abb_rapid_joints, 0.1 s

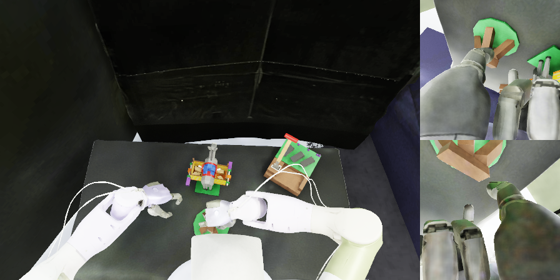R joints 102 -40 -28 112 -121 3 17, 323 13 154, 3 10 -99, -22 -97 -11, 35, tips -42 -81 196, -39 -122 194, -18 -81 94, 4 -77 91, 19 -89 78. L joints 58 -68 20 107 -109 20 19, 386 165 160, -19 -29 -94, 85 -53 0, 38, tips -46 78 196, -43 124 195, -19 77 97, 5 76 97, 19 85 80. Camera 75 38 1285, 47 -2 -88, -2 -100 1
T_ROB_R: MoveAbsJ [102.1,-40.3,-28.1,112.2,-121.3,2.7,16.5], vmax, fine, tool0;
T_ROB_R: g_MoveTo 35.1;
T_ROB_R: Set_thumb [-42.4,-80.7,195.9];
T_ROB_R: Set_index [-38.8,-121.8,194.4];
T_ROB_R: Set_middle [-17.8,-80.9,93.8];
T_ROB_R: Set_ring [3.8,-77.5,91.1];
T_ROB_R: Set_little [19.0,-89.1,77.6];
T_ROB_L: MoveAbsJ [58.1,-68.3,20.4,106.9,-108.8,19.8,19.0], vmax, fine, tool0;
T_ROB_L: g_MoveTo 37.5;
T_ROB_L: Set_thumb [-45.5,78.1,195.6];
T_ROB_L: Set_index [-42.7,124.4,195.3];
T_ROB_L: Set_middle [-19.2,77.2,97.2];
T_ROB_L: Set_ring [4.6,75.9,97.2];
T_ROB_L: Set_little [18.6,85.4,80.4];

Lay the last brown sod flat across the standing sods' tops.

T_ROB_R: MoveAbsJ [111.2,-43.2,-26.5,117.0,-114.6,6.7,19.4], vmax, fine, tool0;
T_ROB_R: g_MoveTo 37.7;
T_ROB_R: Set_thumb [-42.0,-81.5,195.6];
T_ROB_R: Set_index [-38.5,-121.1,194.2];
T_ROB_L: g_MoveTo 39.9;
T_ROB_L: Set_index [-42.6,124.1,195.2];
